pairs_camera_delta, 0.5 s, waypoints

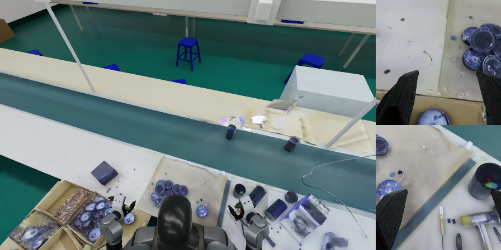R 244 392 872, -31 -16 94, 92 -28 26, 82. L -306 395 910, 22 -19 96, 97 15 -19, 58. Camera 1101, -3 -65 -76

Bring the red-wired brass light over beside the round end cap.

L: position x=+4 y=+9 z=+147 rotation rx=-13.0 ry=-16.9 rz=-18.2 grip=-13
